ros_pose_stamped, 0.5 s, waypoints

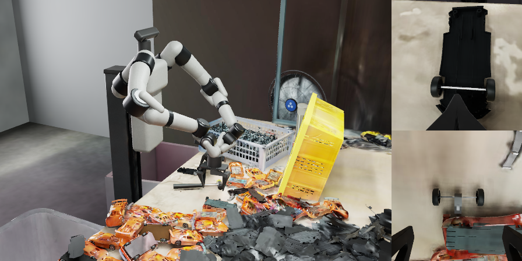R 381 -229 77, -1 -9 -100, 100 1 -1, 80. L 247 9 33, -62 -16 -77, -4 98 -17, 0. Camera 806 -1664 864, -31 89 -34, 94 33 0
right_pose: {position: {x: 0.3811, y: -0.2286, z: 0.0768}, orientation: {x: 0.704, y: 0.709, z: -0.033, w: 0.030}}
right_gripper: {position: 0.0797}
left_pose: {position: {x: 0.2473, y: 0.0090, z: 0.0326}, orientation: {x: -0.008, y: -0.940, z: 0.086, w: 0.329}}
left_gripper: {position: 0.0000}

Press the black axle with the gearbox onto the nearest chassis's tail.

right_pose: {position: {x: 0.3811, y: -0.2286, z: 0.0518}, orientation: {x: 0.704, y: 0.709, z: -0.032, w: 0.030}}
right_gripper: {position: 0.0799}
left_pose: {position: {x: 0.2491, y: 0.0097, z: 0.0246}, orientation: {x: -0.010, y: -0.939, z: 0.089, w: 0.332}}
